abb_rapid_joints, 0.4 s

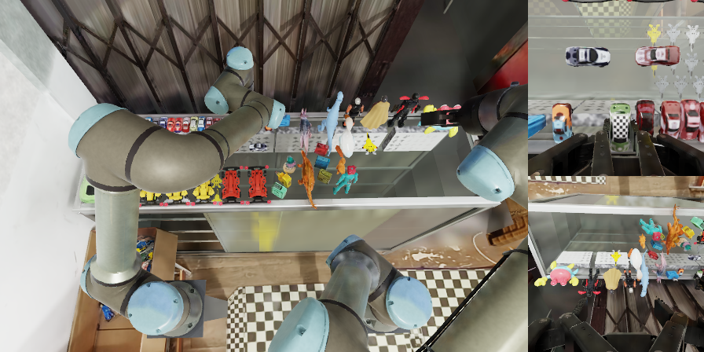R joints 45 -126 110 -96 -71 -41, 379 -368 436, 48 0 -88, -1 100 -1, 87. L joints 62 -55 89 -125 -90 -27, 653 102 44, 0 0 -100, 1 100 0, 28. Camera -13 55 1033, 40 -2 -92, -2 -100 1
T_ROB_R: MoveAbsJ [45.2,-126.2,109.9,-96.0,-70.5,-41.0], vmax, fine, tool0;
T_ROB_R: g_MoveTo 87.2;
T_ROB_L: MoveAbsJ [61.7,-54.9,88.7,-124.6,-90.3,-27.4], vmax, fine, tool0;
T_ROB_L: g_MoveTo 27.6;

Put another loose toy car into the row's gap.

T_ROB_L: MoveAbsJ [61.8,-53.4,89.7,-127.0,-90.3,-27.4], vmax, fine, tool0;
T_ROB_L: g_MoveTo 26.0;
